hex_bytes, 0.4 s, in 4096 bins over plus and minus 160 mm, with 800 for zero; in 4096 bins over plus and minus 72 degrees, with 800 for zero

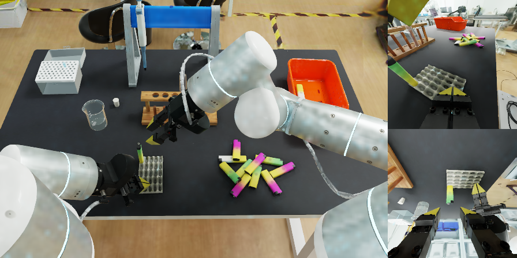R -104 734 576, -68 73 -2, 5 1 -100, 41. L -124 839 481, 63 71 32, 44 1 -90, 0. Camera 859, 1 78 63, 100 -1 0

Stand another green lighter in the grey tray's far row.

8278068037FB810829824800800800800800800FFF
